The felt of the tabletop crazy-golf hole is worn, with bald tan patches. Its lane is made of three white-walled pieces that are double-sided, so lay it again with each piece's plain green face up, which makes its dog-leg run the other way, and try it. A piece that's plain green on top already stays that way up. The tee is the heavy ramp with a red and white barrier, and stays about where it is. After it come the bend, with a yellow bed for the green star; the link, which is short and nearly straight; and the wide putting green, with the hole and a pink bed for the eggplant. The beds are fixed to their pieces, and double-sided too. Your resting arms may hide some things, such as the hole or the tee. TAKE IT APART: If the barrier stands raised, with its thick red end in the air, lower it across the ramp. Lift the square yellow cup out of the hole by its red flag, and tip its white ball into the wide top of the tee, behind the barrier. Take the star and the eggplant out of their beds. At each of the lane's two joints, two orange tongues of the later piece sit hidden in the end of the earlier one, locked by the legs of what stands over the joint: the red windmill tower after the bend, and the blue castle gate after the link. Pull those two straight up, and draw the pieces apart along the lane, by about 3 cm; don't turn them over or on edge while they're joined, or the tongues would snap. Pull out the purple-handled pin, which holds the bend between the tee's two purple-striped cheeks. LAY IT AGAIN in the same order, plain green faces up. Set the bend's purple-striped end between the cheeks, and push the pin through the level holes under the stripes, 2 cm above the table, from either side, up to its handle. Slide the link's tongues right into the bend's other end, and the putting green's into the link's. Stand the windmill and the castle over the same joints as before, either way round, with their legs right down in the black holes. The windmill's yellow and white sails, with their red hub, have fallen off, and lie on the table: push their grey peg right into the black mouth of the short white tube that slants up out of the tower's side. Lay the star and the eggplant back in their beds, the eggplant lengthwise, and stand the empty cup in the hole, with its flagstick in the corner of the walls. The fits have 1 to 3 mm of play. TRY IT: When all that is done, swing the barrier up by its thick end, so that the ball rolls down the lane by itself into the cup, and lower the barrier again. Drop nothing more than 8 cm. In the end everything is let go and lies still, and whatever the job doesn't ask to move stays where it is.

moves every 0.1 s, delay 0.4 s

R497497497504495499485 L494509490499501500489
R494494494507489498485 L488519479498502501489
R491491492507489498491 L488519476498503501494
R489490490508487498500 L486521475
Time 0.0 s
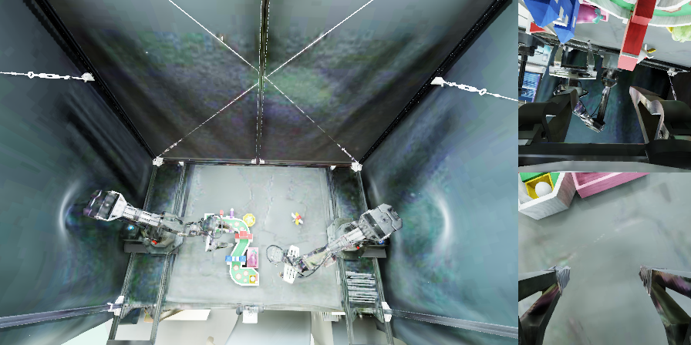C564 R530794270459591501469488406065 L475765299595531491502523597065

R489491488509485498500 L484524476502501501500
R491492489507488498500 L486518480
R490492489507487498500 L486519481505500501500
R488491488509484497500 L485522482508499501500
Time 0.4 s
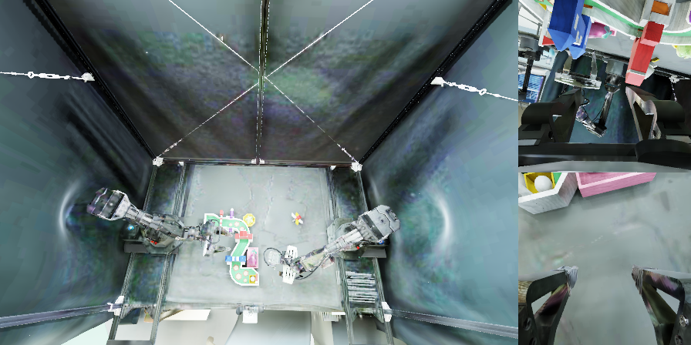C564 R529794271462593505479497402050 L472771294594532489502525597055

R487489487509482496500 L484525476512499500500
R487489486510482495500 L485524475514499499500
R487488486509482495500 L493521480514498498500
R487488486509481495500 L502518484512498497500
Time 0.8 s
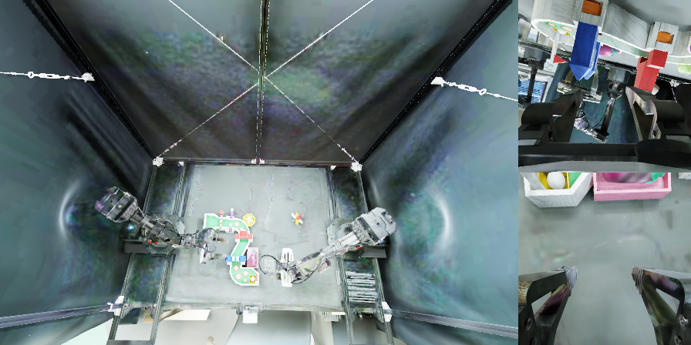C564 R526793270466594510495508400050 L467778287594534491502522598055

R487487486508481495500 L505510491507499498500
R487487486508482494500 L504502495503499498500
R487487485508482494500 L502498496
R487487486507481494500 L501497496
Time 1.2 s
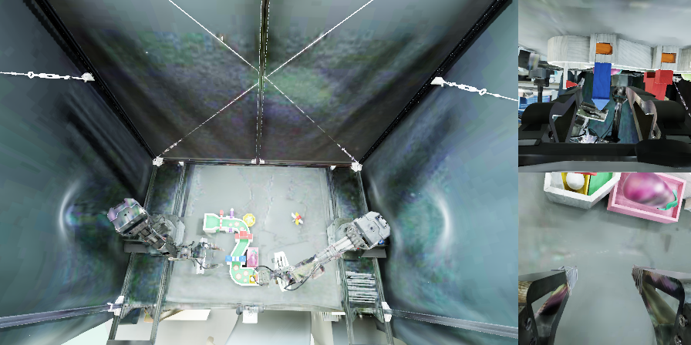C564 R522791267471595515519521404050 L463788279594535497501506600055

R487487485506481493500 L500497496
R487486486506481493500 L500497496
R488486486506481493500 L500497496
R488486485506481493500 L500497496
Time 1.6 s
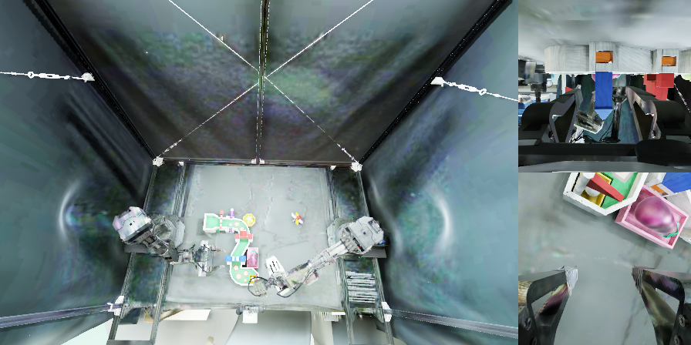C564 R518789265477595520543528414050 L464790279594534500499501600055

R488485485505481493500 L500497496
R488485485504482492500 L501497497
R488485486503482492500 L501497496
R489485486503482492500 L501497496
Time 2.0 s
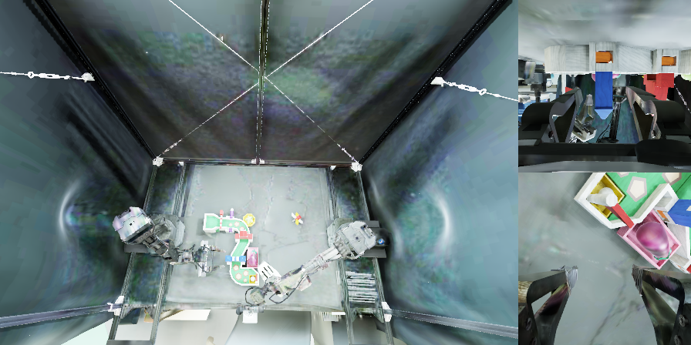C564 R514787263483596524565529430050 L464790279594534501499501600055

R488484487503481492500 L500497497
R488485487503481491500 L501496497
R488484488502482491500 L500497497
R489484488501482491500 L501497497
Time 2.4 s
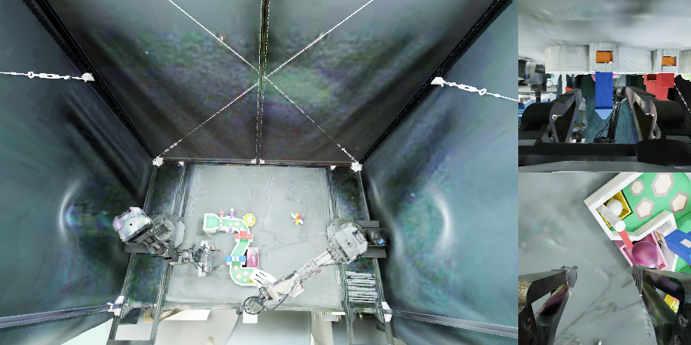C564 R510785260489596527583524449050 L464790278594534501499501600055

R489485490501483492500 L501497497
R490485491500485493500 L501496497
R492487493499489495500 L500497497
R494491496499492497500 L500497497
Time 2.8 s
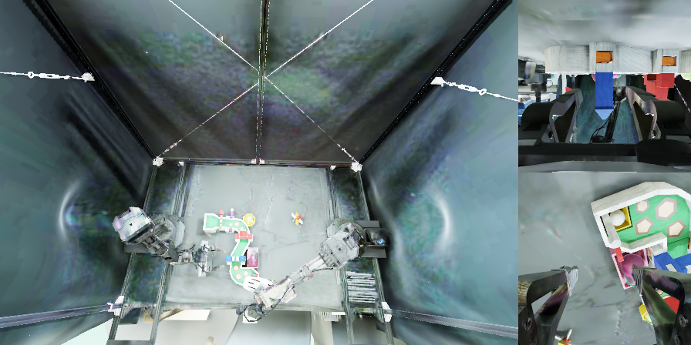C564 R507783258496595530595513472050 L464790278594534501499501600055

R494494498499494498500 L500497497
R494496499499495499500 L500497497
R495497499498495499500 L501497497
R496494499498497500500 L500497497
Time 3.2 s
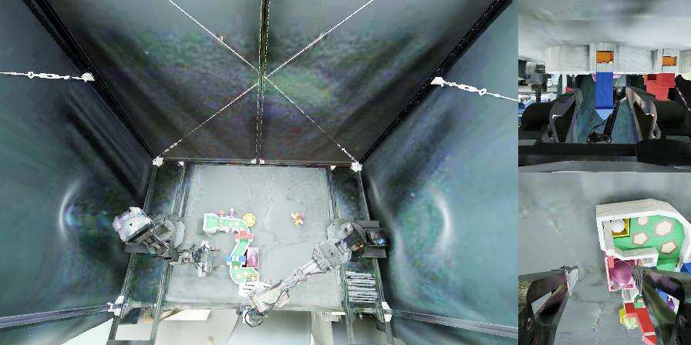C564 R504782256500595532599503489050 L464790278594534500499501600055

R496491499 L500497496
R497489498 L500497497
R498489497 L500497497
R498489498 L501497497
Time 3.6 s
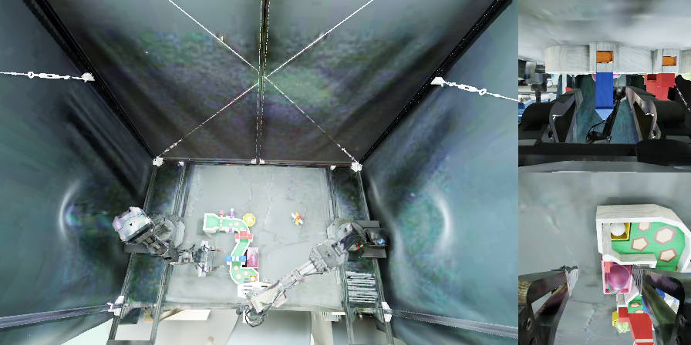C564 R503784256502595532600499496050 L464790278594534500499501600055

R498489497498500502500 L500497497
R498489497498500502500 L500497497
R498490497498500502500 L500497497
R498489497498500502500 L500497497
R498489497498499502500 L500497497
R498490498498499502500 L501497497
R498490498498500502500 L500497497
R498490498 L500497497
R498489498 L501497497
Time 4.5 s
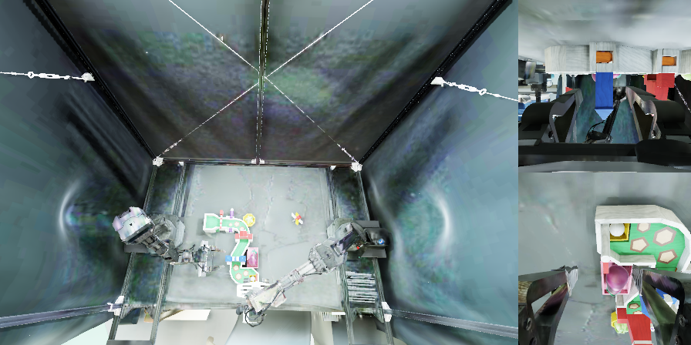C564 R503784256503595532600498496050 L464790278594534501499501600055

R498489498498500502500 L500497497
R498489498498500502500 L500497497
R498489498498500503500 L500497497
R498489498498500502500 L500497497
R499490498 L501497497
R499489498 L501497497
R498489498498500502500 L500497497
R499489497 L500497497
R498489498 L500497497
R498489498498500502500 L500497497
R498489498498500503500 L500497497
R498490498 L500497497
R499492499 L503498497
R499494500 L506499497
R500495501 L508500498
R499494502498501503500 L509500500
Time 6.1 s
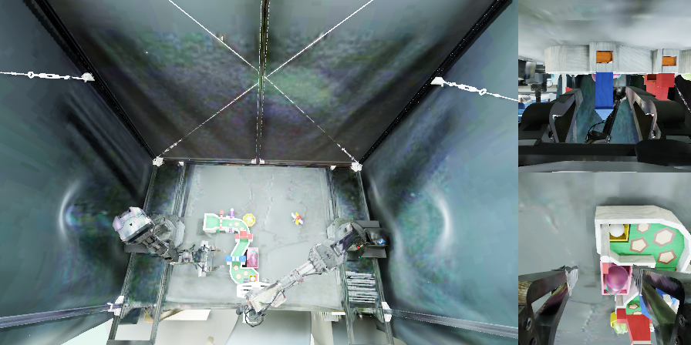C564 R502784256502595532600499497050 L464790278594534501499501600055

R499494502498501503500 L510500500
R499493502498501503500 L510501500
R499491502498501504500 L509501500498500500500
R499490501498501504500 L508500499
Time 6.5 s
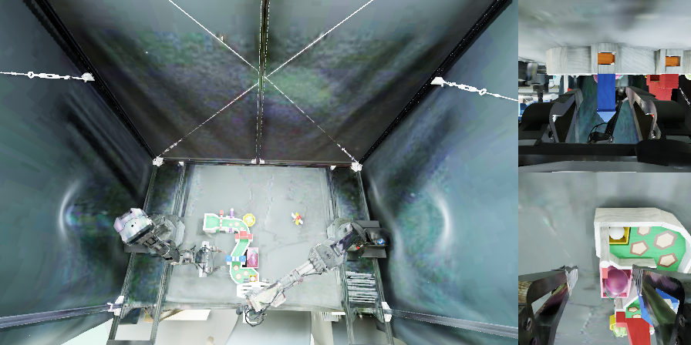C564 R502786257502595532600498497050 L465791278594534500501500600055

R499489501498500504500 L508500499
R499490501498500503500 L508500499
R498490500498501503500 L508500500
R498490501498501503500 L508499500
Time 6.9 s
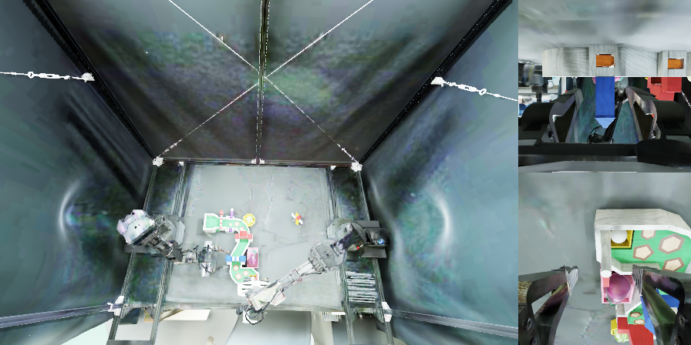C564 R503790258503594533600498497050 L468792278594534499500501600055

R498492501498500503500 L508499499
R499493500498500503500 L508500500
R499493500498500503500 L508500499500499500500
R498491500498501503500 L506499500
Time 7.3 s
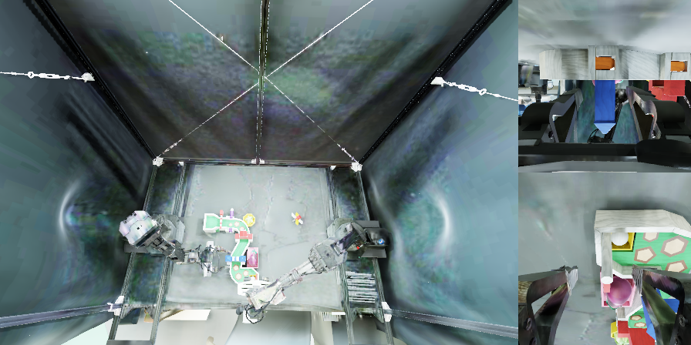C564 R503792258503594533600498497050 L470793278594534499501501600055

R498488500498501503500 L504498499
R498486500498501503500 L503497500
R498486499498501503500 L503497500
R498485499498501503500 L502497501
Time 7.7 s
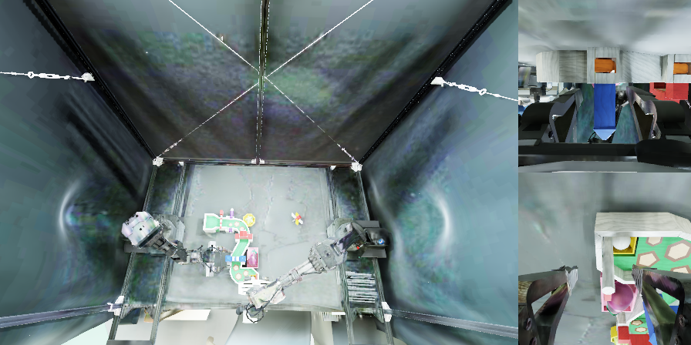C564 R503795259502594533600498498050 L472794278594535499500501600055

R498485498498501503500 L502497499
R498485498498501503500 L502496500
R498485498498501503500 L502497500
R498485498498501503500 L502497500
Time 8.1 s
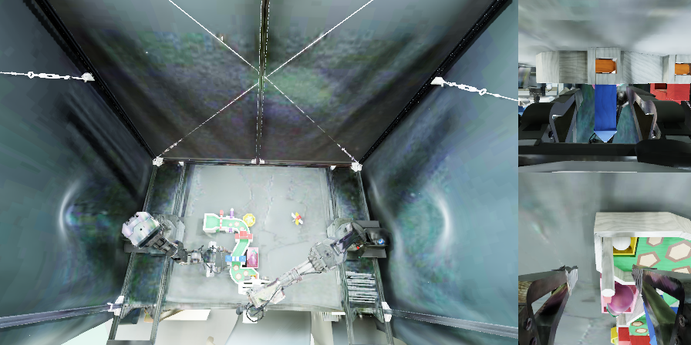C564 R503795259503594533600498497050 L472794278594535500500501600055

R498486499498501503500 L502496500
R498485498498500503500 L502496500
R498485499498501503500 L502496499
R498485498498501503500 L502496499
R498485498498501503500 L502497500
R498484498498500503500 L502496500
R498485498498500502500 L502496499
R498484498498501503500 L502496500
R498485498498501503500 L502496500
R497485498498500503500 L502496499
R497484498498500503500 L502496500
R498485498498500503500 L502496500
R497485498498501503500 L502496500
R498485498498500503500 L501496499
R498485498498500503500 L502496500
R498484498498500503500 L502497500
R498484498498501503500 L502496499
R498482498498500503500 L502497500
R497479497497500504500 L502496500
R496476496497500504500 L502496499
R496473496497501505500 L502496500
R496471495496501505500 L502496499
R495472495496500505500 L501497499
R495476495496500505500 L502496500
R496480496497500504500 L502496499
R496480496497500504500 L502496500
R496479497497500504500 L502496499
R496480497497500504500 L502497500
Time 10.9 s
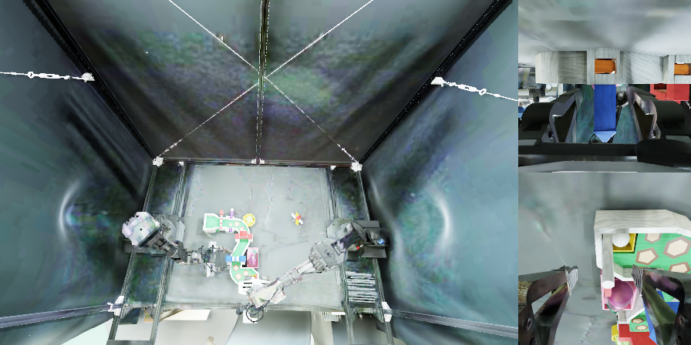C564 R503793259502595532600499497050 L472794278594535500500501600055

R496479496497500504500 L501496499
R496480496497500504500 L502496499
R496479496497500504500 L502496500
R496480497497500504500 L501497499
R496480497497500504500 L502496500
R496480497497500504500 L502496499
R496480497497500504500 L502496499
R496479497497500504500 L502497500
R496480497497500504500 L502496499
R496480497497500504500 L501496499
R496480497497500504500 L502496499
R496479496497500504500 L502496500
R496479497497500504500 L502496499
R496479497497500504500 L502496500
R496480497497500504500 L502496500
R496480497497500504500 L502496500
R496480497497500504500 L502497500
R496480497497500504500 L501496499
R496480497497500504500 L501497499
R497484498498500503500 L502496500
R497486498498500503500 L502496499
R497486497498500503500 L502496499
R497486497498500503500 L502496500
R498489498499500502460 L501496499500500499460
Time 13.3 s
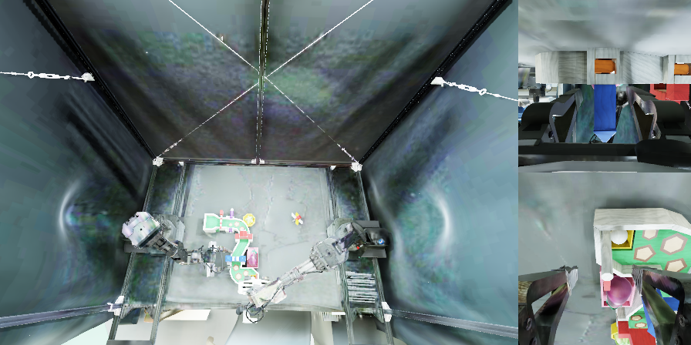C564 R503792259501595531600500497050 L472794278594535500500501600055

R499492499499500501460 L500498500500500499460
R498492498499500502464 L499498500500500499460
R498492498499500502483 L500498499500500499477
R498492498499500502495 L500497500500500499477
R498492498499500502495 L500497500500500499477
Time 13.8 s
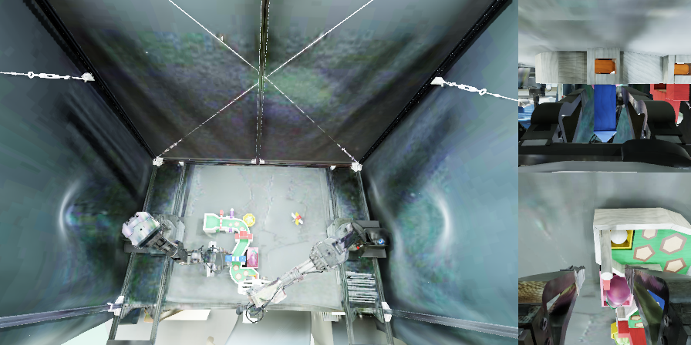C564 R503791259501595531600500497027 L472794278594535500500501600033

R498492498499500502495 L500490499
R498492498 L500482499
R498492498 L501469499
R498492498 L501459500
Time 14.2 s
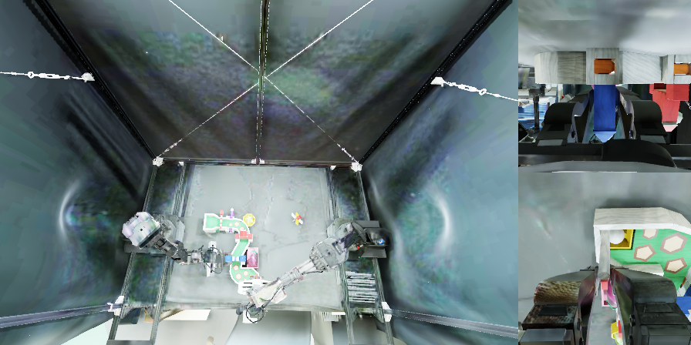C564 R503791259501595531600500497006 L472794278594535500500501600024

R498485498 L499456507495499500490
R498479498 L498456514493499501490
R499479499 L498467514493499501490
R499473499 L495472521491499503490
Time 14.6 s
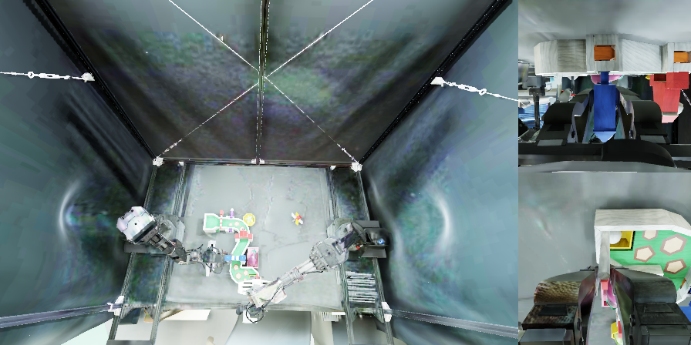C564 R503791259501595531600500497006 L472789279593536500500499600024

R499466499 L490475528489500505490
R493464507495505503495 L488477534487500505490
R487467515490510505495 L488481535486501505490
R483478523487514505495 L488484530488502506490
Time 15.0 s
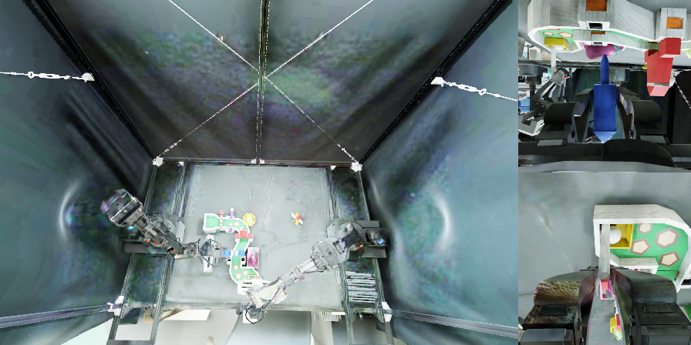C564 R502787258500595531600501496006 L472776283593538499499505600024

R481487528486517505495 L489485528490502507490
R481493525485517506495 L487487526492500509490
R483495522485516506495 L486486526493499511490
R484497520486516506495 L484486531496495513490
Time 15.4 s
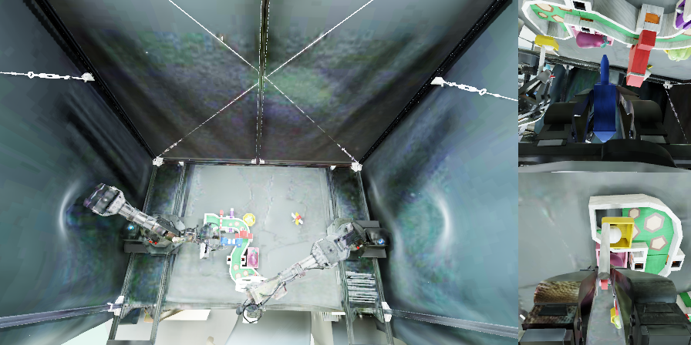C564 R500777261500597525599503490006 L468769294590543492498521598024

R485498520487516505495 L482486535498493515490
R491498513491511503495 L489489525500495510490
R491498513491511503495 L489489526498493510490
R490499513489513504495 L487489529497492511490
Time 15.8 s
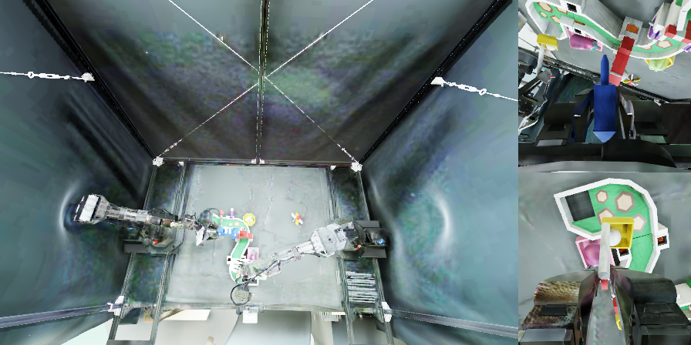C564 R493774270496600509595507470006 L462767304583554488492533594024

R492498509491510503495 L490489526497492509490
R490497515491512503495 L489490527496492509490
R489497515490514503495 L487491529496492511490
R491497511491511503495 L491492526497493509490
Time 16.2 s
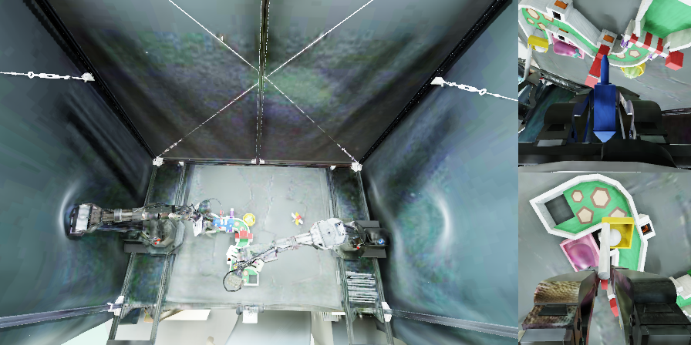C564 R489774276491600498589507455006 L456766314573567493479533592024

R490497514491512503495 L490493528496492510490
R489496514490514504495 L488493530494492511490
R491497511492512503495 L490493527495492508490
R490496513491512504495 L490493529495492509490
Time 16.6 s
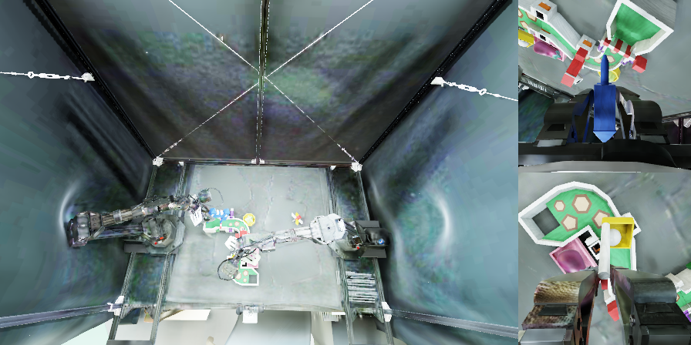C564 R485774281486598489581505442006 L451764324564577497464533587024

R489496514489514504495 L489493531494492511490
R491496510491511503495 L491493527495492508490
R490496513491513503495 L489494529495491509490
R489496513490514504495 L487495532494490511490
